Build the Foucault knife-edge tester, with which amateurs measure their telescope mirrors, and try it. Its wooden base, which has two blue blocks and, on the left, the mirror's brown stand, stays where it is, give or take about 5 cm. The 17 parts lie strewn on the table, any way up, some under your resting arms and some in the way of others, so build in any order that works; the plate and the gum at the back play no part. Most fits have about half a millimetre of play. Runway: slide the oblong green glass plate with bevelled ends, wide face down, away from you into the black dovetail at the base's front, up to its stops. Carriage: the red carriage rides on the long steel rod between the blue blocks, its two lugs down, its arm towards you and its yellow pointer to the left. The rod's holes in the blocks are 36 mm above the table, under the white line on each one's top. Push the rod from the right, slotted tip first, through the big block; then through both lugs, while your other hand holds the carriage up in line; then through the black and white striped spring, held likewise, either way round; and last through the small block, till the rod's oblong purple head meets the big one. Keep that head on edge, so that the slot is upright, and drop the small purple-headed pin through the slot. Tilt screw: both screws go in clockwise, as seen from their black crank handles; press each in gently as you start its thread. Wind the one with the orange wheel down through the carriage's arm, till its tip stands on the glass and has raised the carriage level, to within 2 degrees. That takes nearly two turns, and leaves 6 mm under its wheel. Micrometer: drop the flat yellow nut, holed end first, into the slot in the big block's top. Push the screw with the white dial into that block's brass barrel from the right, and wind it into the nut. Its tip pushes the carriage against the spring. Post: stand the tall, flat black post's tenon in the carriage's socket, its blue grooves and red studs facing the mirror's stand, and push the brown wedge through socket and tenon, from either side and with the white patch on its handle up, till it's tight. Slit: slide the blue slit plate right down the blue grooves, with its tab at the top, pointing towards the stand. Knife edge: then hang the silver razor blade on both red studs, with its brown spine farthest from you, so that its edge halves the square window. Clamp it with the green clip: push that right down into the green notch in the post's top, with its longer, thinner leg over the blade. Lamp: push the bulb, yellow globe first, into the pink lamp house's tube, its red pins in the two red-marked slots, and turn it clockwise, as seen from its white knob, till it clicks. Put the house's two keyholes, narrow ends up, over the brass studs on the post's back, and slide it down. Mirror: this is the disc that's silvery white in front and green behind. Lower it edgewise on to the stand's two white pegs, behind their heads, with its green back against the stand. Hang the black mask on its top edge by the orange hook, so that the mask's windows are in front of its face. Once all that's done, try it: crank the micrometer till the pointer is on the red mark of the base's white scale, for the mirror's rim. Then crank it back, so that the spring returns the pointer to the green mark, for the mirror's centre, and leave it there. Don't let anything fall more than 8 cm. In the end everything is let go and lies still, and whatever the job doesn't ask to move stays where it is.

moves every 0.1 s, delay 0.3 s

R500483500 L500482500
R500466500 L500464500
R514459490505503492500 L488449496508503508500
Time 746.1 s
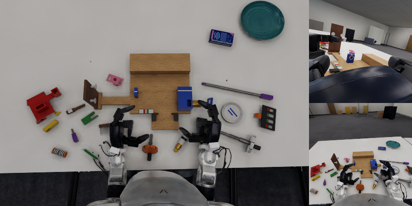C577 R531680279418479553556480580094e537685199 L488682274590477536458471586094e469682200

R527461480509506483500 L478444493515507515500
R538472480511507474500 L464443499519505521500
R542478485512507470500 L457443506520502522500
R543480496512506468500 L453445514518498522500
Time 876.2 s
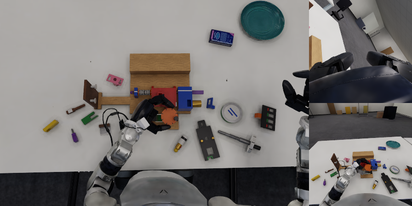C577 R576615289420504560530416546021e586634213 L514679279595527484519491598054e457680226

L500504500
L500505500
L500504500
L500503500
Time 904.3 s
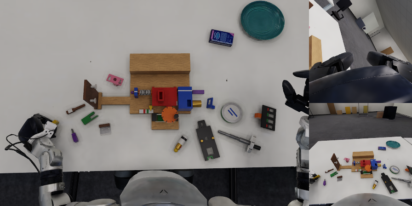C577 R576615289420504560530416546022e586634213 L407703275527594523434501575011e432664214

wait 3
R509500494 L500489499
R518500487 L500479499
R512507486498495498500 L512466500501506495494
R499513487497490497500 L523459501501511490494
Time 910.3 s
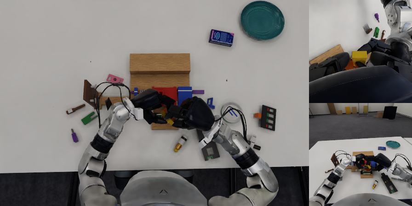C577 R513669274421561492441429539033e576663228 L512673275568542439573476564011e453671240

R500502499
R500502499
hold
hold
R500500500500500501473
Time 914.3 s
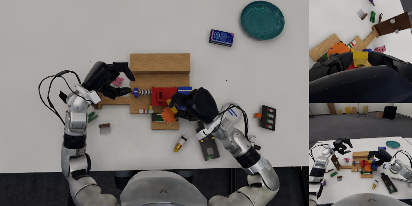C577 R517666284424565503448436557022e576661230 L482648298590542488534449579022e442663241

R523507513473525502490 L447447495519478495500
R520512505472523504490 L448447488519478495500
R518515500472521505490 L449448483519479495500
R513518496475518506490 L457455480518482496500
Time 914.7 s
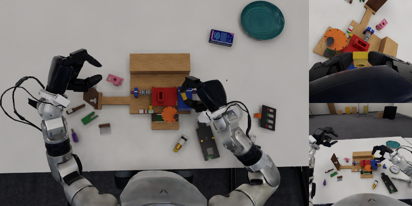C577 R525666293428569508471459586022e576659234 L463630301592533522508430571022e437659239

R511520495478515505490 L463460480516484497500
R506518496486510503490 L478477487509490498500
R504517498491506502490 L489491494503495499500
R502510500496503501490 L497500499
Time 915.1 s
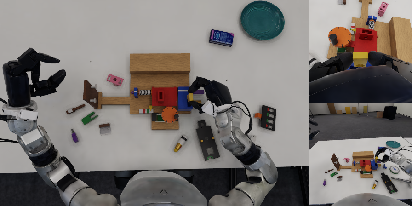C577 R531673292425566504495489599022e575659235 L447612296585519550488416553022e434656236

R501504501
hold
hold
hold
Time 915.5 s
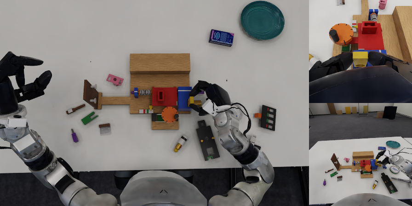C577 R532678291424565502502500600022e574661235 L443608293582514556483413547022e433655235

hold
hold
R500502501
R500505502
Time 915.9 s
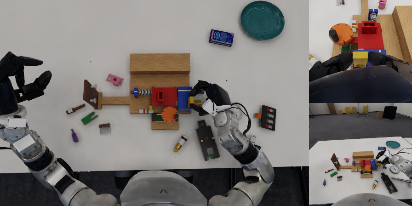C577 R532678291424564502503500600022e574661235 L442608293581515556483414547022e433655235

R500504502
R500502501
hold
hold
hold
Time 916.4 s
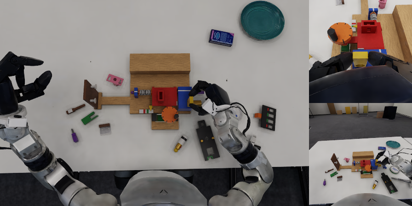C577 R532679292423564502503501600022e573661235 L442608293581515556483414548022e432655235

R500500501502500498490
R500500501503500498490
hold
hold
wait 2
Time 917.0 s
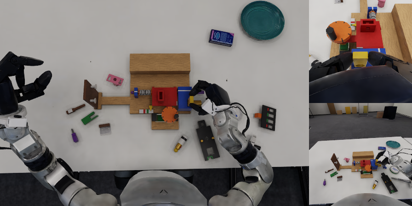C577 R532679292424565503503499600022e573662235 L442608293581515556483414548022e432655235

R500501500
R500502500
R500503500499500501490
R500504500
R500504500
R501504500
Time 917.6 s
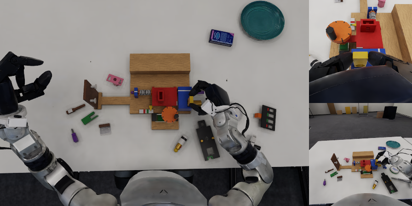C577 R532679292424565503503498600022e573662235 L442608293581515556483414548022e432655235

R501505500
R500506500
R500500500500500500490
R500500500
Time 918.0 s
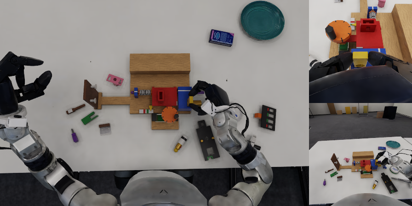C577 R532680292424565503503498600022e573662235 L442608293581515556483414548022e432655235

R501500499
hold
hold
hold
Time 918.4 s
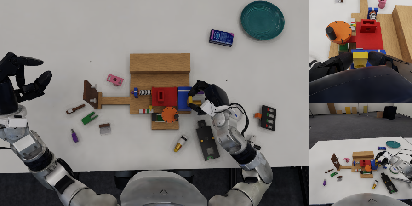C577 R531680292424565503502497600022e573662235 L442608293581515556483414548022e432655235

hold
R500498500
R500496500
R500497500
R500497500
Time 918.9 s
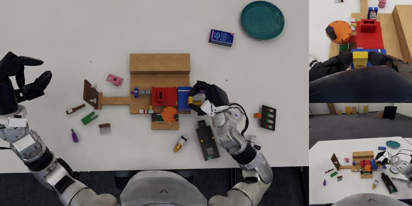C577 R531680292424565503502497600022e573662235 L442608293581515556483414548022e432655235

R500498500
R500498500
R499498500
R499497500
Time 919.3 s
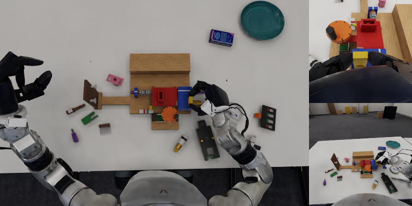C577 R532680292424565503502498600022e573662235 L442608293581515556483414548022e432655235

R499498500
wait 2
R501499500500500503490
R502499500499501506490
R501500500499501506490
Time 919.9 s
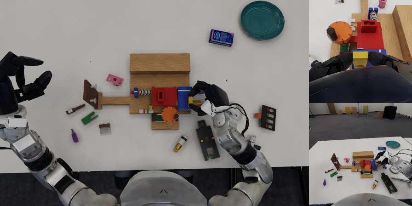C577 R531679292424565503502498600022e573662235 L442608293581515556483414548022e432655235

R501502500498501503490
hold
R500502499
R500502499
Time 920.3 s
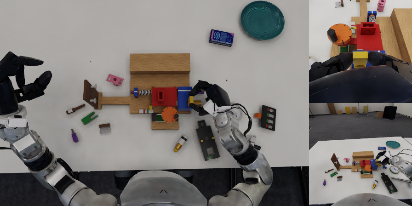C577 R532679292421561504503498600022e574663234 L442608293581515556483414548022e432655235

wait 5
R500502500
R500503500
R500504500
R499504500
R499504500
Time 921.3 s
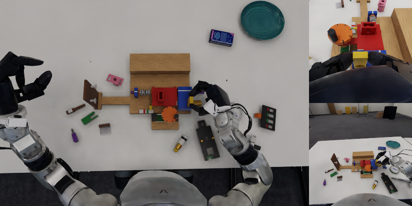C577 R532679292420561503503499600022e574663234 L442608293581515556483414548022e432655235

R500505500
R500506499
R499507499
R500500500500500500490
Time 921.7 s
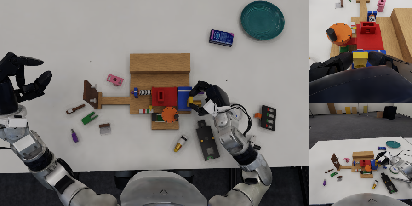C577 R532680292420560504504499600022e573663233 L442608293581515556483414548022e432655235

R500500500
hold
hold
R500503500
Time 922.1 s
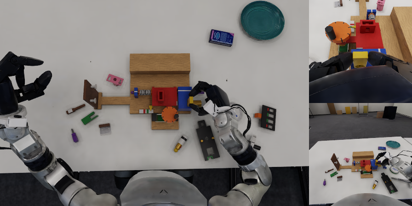C577 R532681292420560504504499600022e573664233 L442608293581515556483414548022e432655235

R500505500
R500507500
R499508500
R499509500
R499509500
R499508499
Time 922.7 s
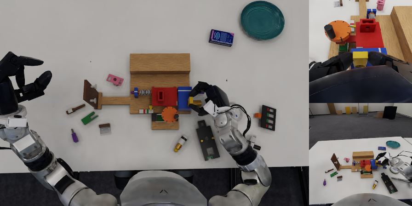C577 R532682292420559504504499600022e573664233 L442608293581515556483414548022e432655235

R500508499
R500508498499500499490
R501509497497500499490
R501510497497500498490
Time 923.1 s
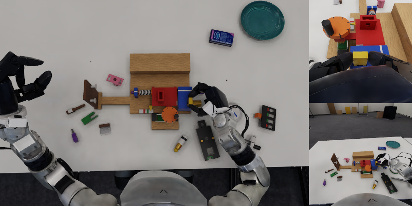C577 R532685292420559504504499600022e573666232 L442608293581515556483414548022e432655235

R502511496496500498490
R502513495495501498490
R503514495495501498490
R500500500500500500490
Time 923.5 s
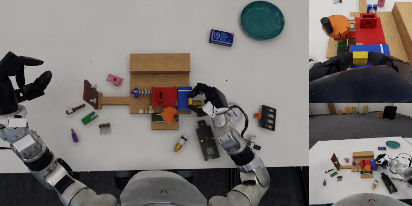C577 R532686292419559504504499600022e573666232 L442608293581515556483414548022e432655235

hold
hold
R501502499
R501502499499500500520
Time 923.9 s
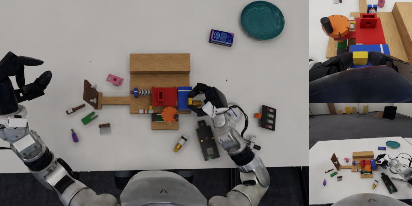C577 R532686292419559504504499600022e573666232 L442608293581515556483414548022e432655235

R501502499499500500520
R500502499499500500512
R500500500500500500509
R500499501501500500507
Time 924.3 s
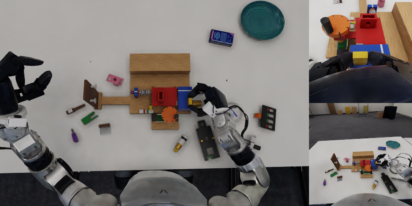C577 R532686292419559504504499600024e573666231 L442608293581515556483414548022e432655235

R499499501501500500506
R499499501501500500506
R500499500500500500506
R500499500500500500505
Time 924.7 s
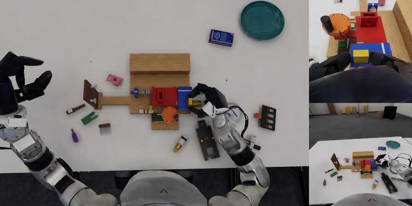C577 R532687292419559504504500600030e573666231 L442608293581515556483414548022e432655235

R500500500500500500505
R500500500500500500505
R500500500500500500505
R505490500500500499505
R511481500501500499505
R513477494510496496500
R511479489519492492500
R507484484527487488500
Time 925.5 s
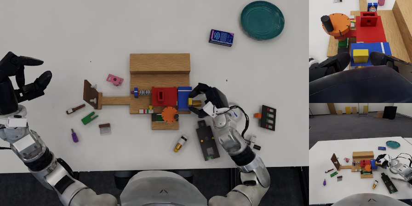C577 R533685292420560504505500600031e574665231 L442608293581515556483414548022e432655235

R505487485531486485500
R504489484532484484536
R504491483532483483536
R503493482531481482529
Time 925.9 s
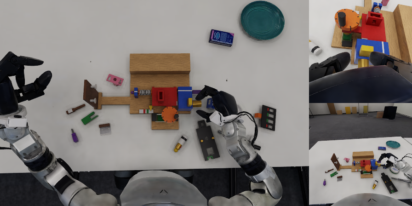C577 R538680287427567510494480598031e579661224 L442608293581515556483414548022e432655235

R503495482529480482519
R505499482526478481513
R506502481523476481509
R507505481518474480507
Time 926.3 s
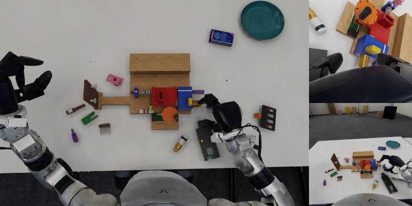C577 R540678281439576522468451581056e583657214 L442608293581515556483414548022e432655235

R508508480514473479506
R508512479510472478506
R509514478508471478505
R510517477503471478505
